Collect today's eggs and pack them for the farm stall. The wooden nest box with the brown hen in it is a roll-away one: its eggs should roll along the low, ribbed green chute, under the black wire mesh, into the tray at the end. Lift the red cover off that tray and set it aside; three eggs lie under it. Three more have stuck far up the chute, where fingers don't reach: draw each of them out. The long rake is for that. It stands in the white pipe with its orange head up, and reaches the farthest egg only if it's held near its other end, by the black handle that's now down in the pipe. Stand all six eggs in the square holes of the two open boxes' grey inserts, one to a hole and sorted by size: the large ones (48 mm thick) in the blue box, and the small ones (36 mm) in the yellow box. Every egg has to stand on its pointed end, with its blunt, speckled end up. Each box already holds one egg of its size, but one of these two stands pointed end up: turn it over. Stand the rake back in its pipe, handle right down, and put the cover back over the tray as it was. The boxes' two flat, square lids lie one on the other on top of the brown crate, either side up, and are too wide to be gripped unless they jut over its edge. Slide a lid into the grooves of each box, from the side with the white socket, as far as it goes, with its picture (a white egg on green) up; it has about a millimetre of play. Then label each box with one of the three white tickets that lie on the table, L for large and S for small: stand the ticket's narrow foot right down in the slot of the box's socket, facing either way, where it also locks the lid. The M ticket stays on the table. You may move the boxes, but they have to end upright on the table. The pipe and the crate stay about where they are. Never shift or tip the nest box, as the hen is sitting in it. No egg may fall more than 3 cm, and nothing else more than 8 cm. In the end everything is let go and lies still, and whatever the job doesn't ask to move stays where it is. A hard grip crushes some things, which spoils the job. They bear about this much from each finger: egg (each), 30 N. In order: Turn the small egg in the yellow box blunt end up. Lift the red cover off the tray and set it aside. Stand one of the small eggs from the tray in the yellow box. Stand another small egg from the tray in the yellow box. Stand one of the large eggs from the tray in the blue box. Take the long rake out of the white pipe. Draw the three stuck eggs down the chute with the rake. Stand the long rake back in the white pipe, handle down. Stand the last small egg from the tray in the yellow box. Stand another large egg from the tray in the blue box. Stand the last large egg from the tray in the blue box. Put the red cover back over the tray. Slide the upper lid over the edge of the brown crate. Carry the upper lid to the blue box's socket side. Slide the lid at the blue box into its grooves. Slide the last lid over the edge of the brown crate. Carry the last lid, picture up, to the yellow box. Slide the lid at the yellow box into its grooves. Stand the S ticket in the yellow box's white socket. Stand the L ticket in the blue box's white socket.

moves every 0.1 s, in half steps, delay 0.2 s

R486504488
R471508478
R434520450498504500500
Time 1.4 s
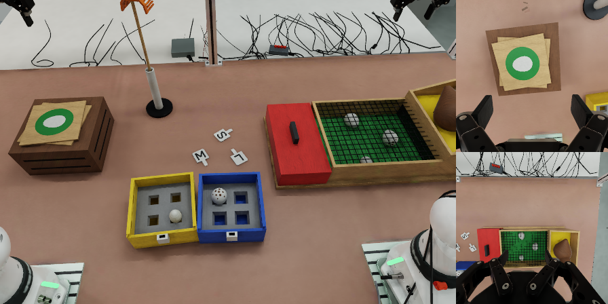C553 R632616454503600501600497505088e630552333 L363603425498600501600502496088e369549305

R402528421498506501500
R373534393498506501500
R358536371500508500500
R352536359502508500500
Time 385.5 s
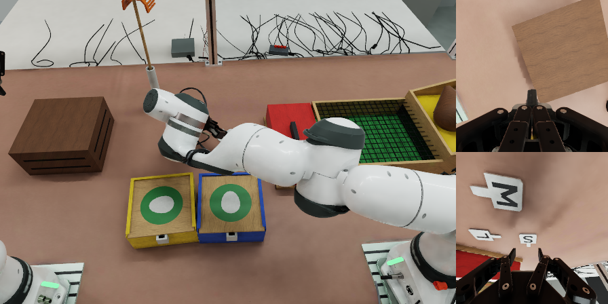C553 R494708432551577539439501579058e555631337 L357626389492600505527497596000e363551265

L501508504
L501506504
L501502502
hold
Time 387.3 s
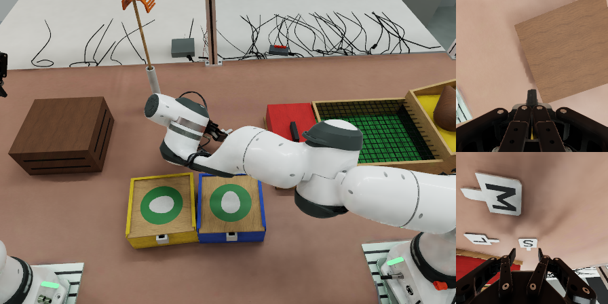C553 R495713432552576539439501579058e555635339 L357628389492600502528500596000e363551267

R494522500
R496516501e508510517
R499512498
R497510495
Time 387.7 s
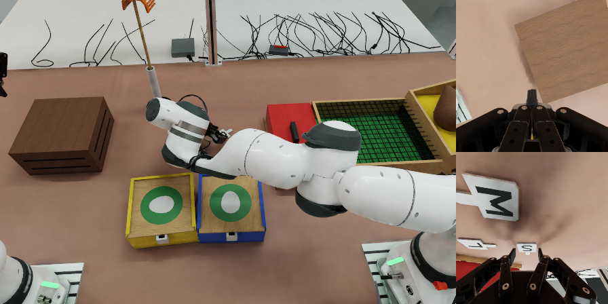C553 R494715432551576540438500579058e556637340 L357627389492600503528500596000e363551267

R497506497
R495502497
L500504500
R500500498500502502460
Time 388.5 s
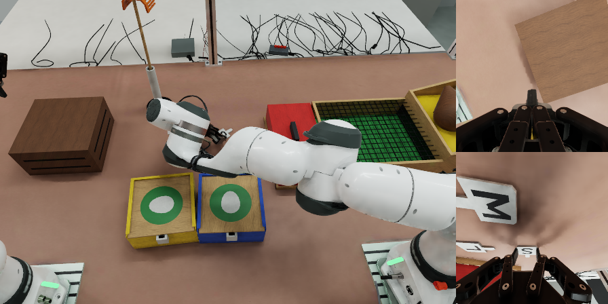C553 R494717432551577540439500579047e557638342 L357627389492600502528500596000e363551267

R502500499500500500460e499498498
Re500498500
Re500500502
Re501502502
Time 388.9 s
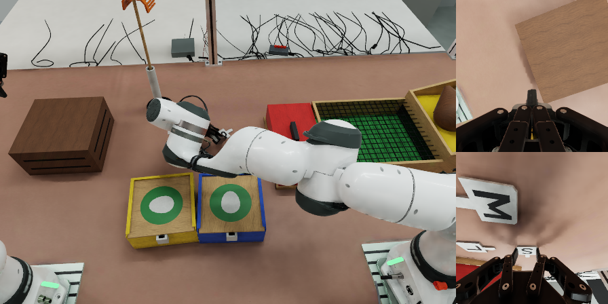C553 R494716432551577539439500579047e557637341 L357627389492600502528500596000e363551267

Re502504507
Re504506509
Re505508512
R500492502e504500507
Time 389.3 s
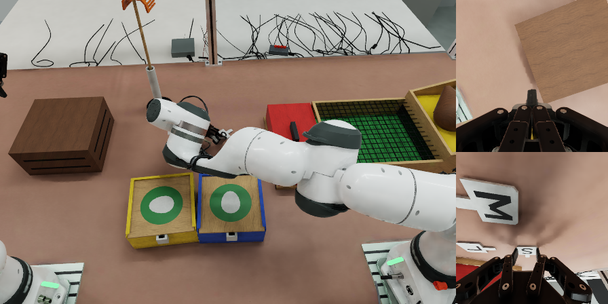C553 R494716432551577539439500579047e556637340 L357627389492600502528500596000e363551267

R500484502e501494504
R500462502e495476495
R500442500e493462488
R500428500
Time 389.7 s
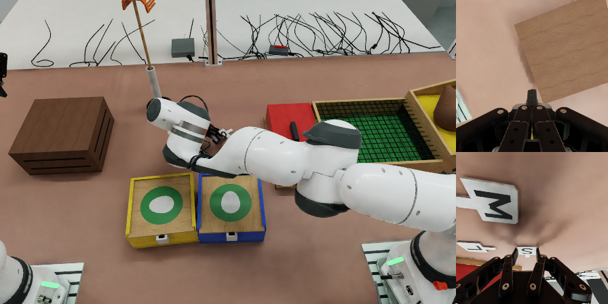C553 R494715432550577539439499579047e556635339 L357627389492600503528500596000e363551267

R502422499e492450483
R504434499
R506450500
R508470500
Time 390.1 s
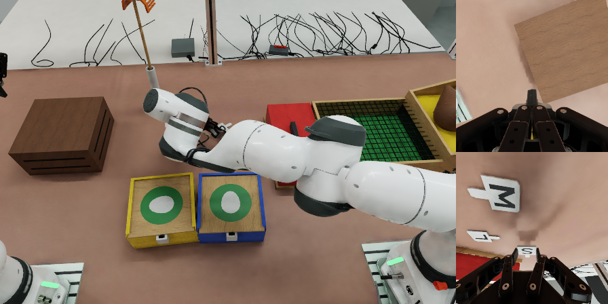C553 R493705432549578539439499579047e555629337 L357627389492600503528500596000e363551267

R510486502500500494490
R510494502501498494490
R507494504501498494490
R507494504501498494490e502506507
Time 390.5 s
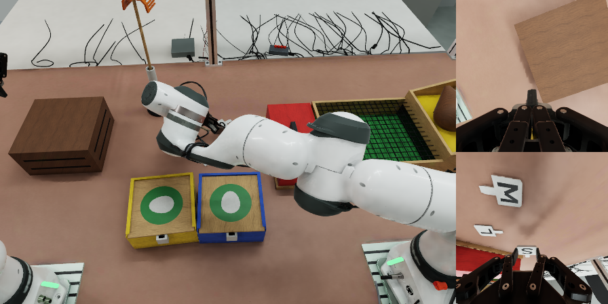C553 R493702431549578538439499580047e554626336 L357627389492600503528500596000e363551267

R503492505
R501494502
hold
hold
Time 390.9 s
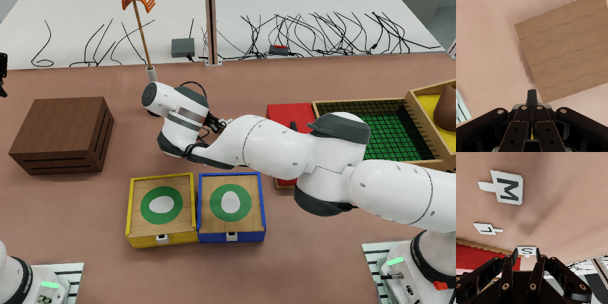C553 R494701432551577539439500579047e554626336 L357627389492600503528500596000e363551267

R496500499
R496502501
R497504503
R499504504
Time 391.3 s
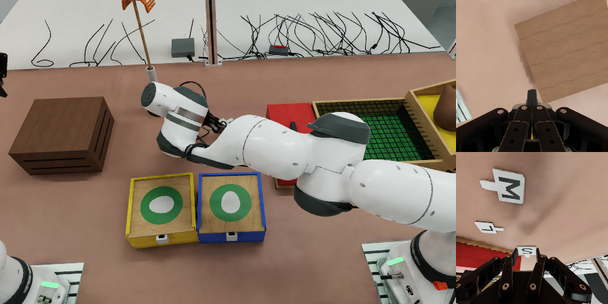C553 R494701431551576539439500579047e554626336 L357627389492600503528500596000e363551267

R499504506
R499504504
R500504502
R500504502
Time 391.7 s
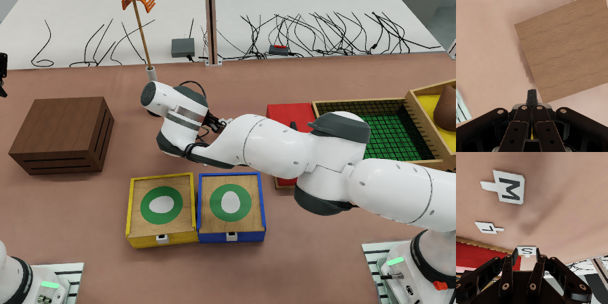C553 R494701432551577539439500579047e554626336 L357627389492600503528500596000e363551267

R500486500
R498468500
R491434487501506504490
R484404473500512508490
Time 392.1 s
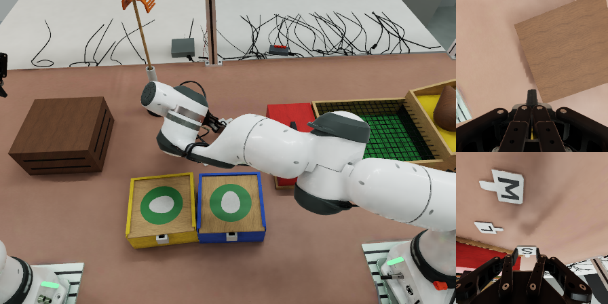C553 R494701432551577539438500579047e555626337 L357627389492600503528500596000e363551267

R460390438496528522490
R438390410495542534490
R412410376494558546490
R396432360492566554490
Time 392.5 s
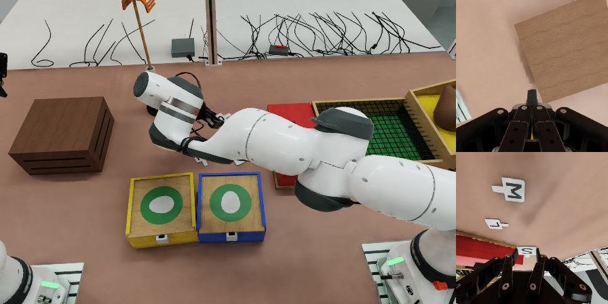C553 R490687425550579535447496584047e555623338 L357627389492600503528500596000e363551267

R386446349491570558490
R384450342489572557490
R385448338488574555490
R394448349487568550490
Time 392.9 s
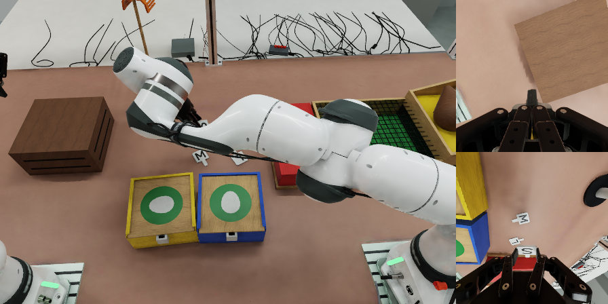C553 R474677405535591521479486597047e556620340 L357627389492600503528500596000e363551267

R422458379488554538490
R429464374492556541490
R458478398490544532490
R461474378491554537490
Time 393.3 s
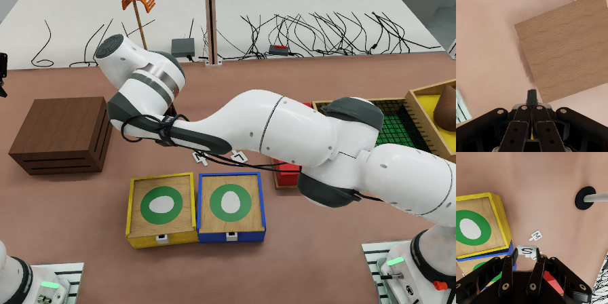C553 R458670388517598513510485598047e555611331 L357627389492600503528500596000e363551267

R476478368500562541490
R494484387501554537490
R509488368510560542490e565382310
R529496355523572547490e585400282
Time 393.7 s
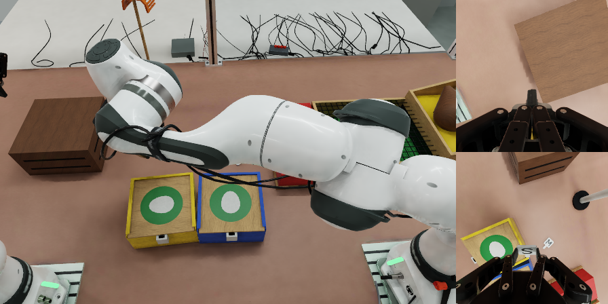C553 R448666373501599516535484592047e557598312 L357627389492600503528500596000e363551267

R542500344537584555490
R554506330547588558490
R563508336553590557490
R561506361558588556490
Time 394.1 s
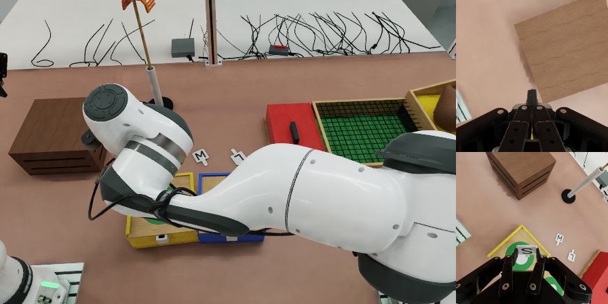C553 R447664344486591538574484565047e568591278 L357627389492600503528500596000e363551267

R547502390564586556490
R530508431560572548490
R521516460554560541490
R509530496538540528490
